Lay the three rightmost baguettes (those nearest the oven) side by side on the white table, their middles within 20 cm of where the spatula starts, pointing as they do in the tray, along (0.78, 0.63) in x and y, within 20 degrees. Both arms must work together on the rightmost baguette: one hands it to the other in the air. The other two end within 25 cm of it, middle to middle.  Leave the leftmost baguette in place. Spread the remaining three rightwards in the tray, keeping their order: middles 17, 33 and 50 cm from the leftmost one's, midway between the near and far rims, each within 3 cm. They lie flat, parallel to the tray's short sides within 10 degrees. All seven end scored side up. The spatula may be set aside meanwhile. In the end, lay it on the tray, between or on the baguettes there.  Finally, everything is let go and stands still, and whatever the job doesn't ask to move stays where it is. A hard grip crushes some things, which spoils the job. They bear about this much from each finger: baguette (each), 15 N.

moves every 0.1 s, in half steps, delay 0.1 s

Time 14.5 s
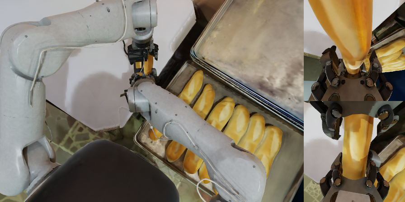C576 R493697327493578563600501510074e548616236 L493695341505599488600496509091e437598301

L493518497
L496508498
L498504497
L499502498
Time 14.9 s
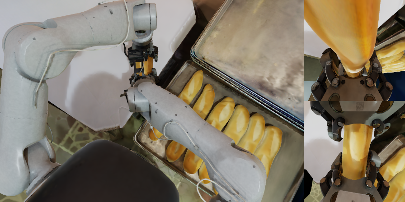C576 R493697327493578563600501510074e548616236 L493698340505599488600497509091e439598301

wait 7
L500500500500502500495
L500500500500502500495
L500500500500500500490
L500500500500500500490
L500500500500500500490
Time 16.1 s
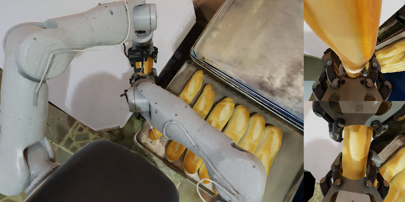C576 R493697327493578563600501510074e548616236 L493698340504599488600497508083e439598301

L500500500500500500490
L500500500500500500490
L500500500499500498490
L500500500499500498490
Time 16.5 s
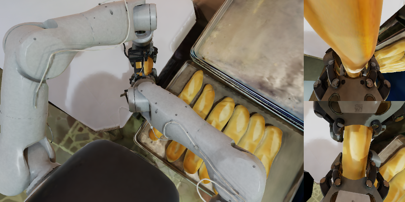C576 R493697327493578563600501510074e548616236 L493698340504599488600497508077e439598301

L500500500500500500495
L500500500500500500495
L500500500500500500495
L500500500500500500505
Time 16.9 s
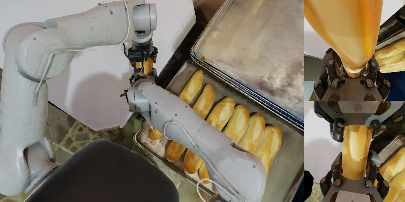C576 R493697327493578563600501510074e548616236 L493698340505599487600496508077e439598301

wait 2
R500500500500500500520
R500500500500500500520
R500500500500500500514
hold
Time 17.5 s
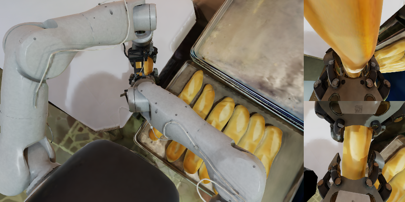C576 R493697327493578563600501510091e548616236 L493698340505599487600496508077e439598301

hold
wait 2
R501492497
R500484493
R505468485
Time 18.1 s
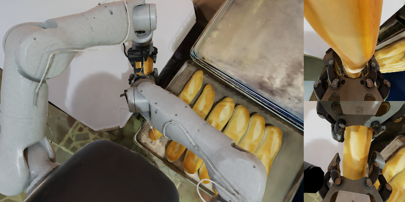C576 R492696327493578563599501510093e548615235 L493698340505599487600496508077e439598301

R508458479 Le515492491
R517446466 L488500503500504500500e510490489
R523442453e524436455 L473500509501506502500
R540446438e535430442 L448502518498510501500
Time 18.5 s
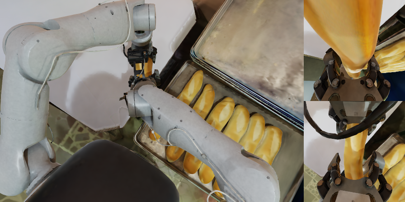C576 R494688321492578562599502510093e552610230 L492698341504599487600496506077e439597300

R553450430 L426502524498516501500
R572468426502504499500 L404502530498520501500
R582478427 L393502532498522501500
R598496431500506500500e558472411 L386504536498522501500
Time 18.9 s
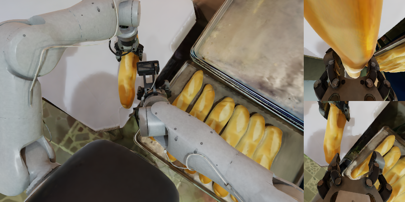C576 R506680304493577563600502509093e563599215 L473699347501599486599497489077e431596301

R606506436500508500500e553478410 L387504534498524501500
R615514439499510498500 L387504534498524501500
R615518439500510500500 L389502533498522501500
R616522437500512500500 L388502535498522501500
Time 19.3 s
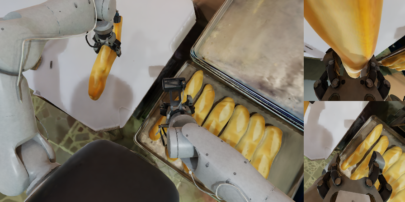C576 R524682294495577563600501506093e573597199 L453700353498599485596498472077e422596302

R615524435498512501500 L388502535498522501500e444516508
R610522431498514501500 L388504535498522501500e446518507
R608522427498518501500 L391504533497522499500
R599522421498520504500 L405514529498518501500
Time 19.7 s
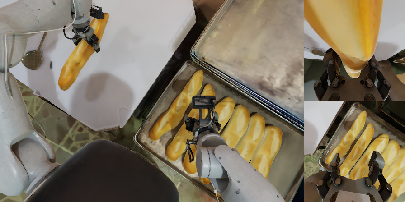C576 R547686280501578563600500498093e581601179 L431701360495599485589498455077e412599304

R596522419498524504500 L420526523498514501500
R594522415498526504500 L449542512498510501500
R592522416498524504500e502574377 L466554506498504501500
R590520417499524503500e494596375 L484560500
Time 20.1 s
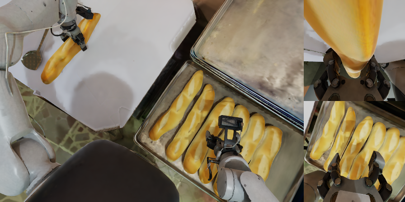C576 R567691263510579560599500483093e583609157 L417707365492599486584499446077e408604306

R588520418500526504500 L495560499
R585518420500526504500 L501552497
R586514426503524505500 L500542496
R603514416500526500500e442420455 L502528499
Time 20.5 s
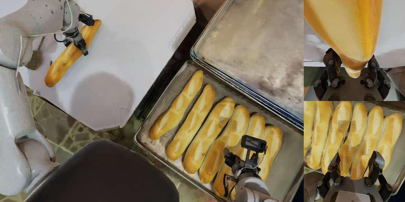C576 R585697245517580557594504467093e578619136 L415719365492599485584499446077e409611309

R613516405495530496500 L502520499
R589516420496524498500 L503512501
R575516431495520499500 L503508498
R553512452497514499500 L503504498
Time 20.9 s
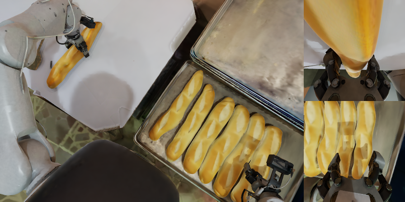C576 R602700231526581552588502453093e570609130 L415722365492599485584499446077e410613309

R536508467498508501500 L503502498
R517504482
R509500492
R501502497
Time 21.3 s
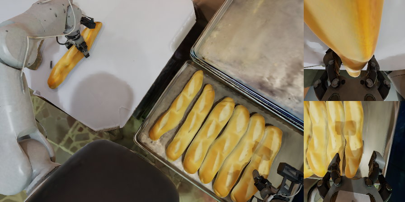C576 R608701225529582550586502449093e568607130 L415722365492599485584499446077e410613310

hold
hold
hold
hold
